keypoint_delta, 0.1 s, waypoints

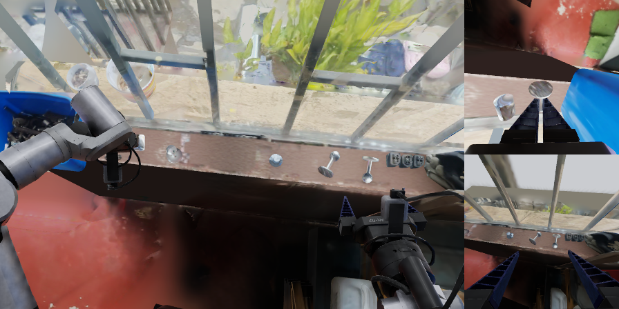R 299 880 132, -3 59 80, 100 -2 6, 103. L -318 1052 291, -21 98 0, -97 -21 -11, 9. Camera 1071, 0 97 25, 100 0 0

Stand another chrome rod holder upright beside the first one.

L503485498508501501491498499
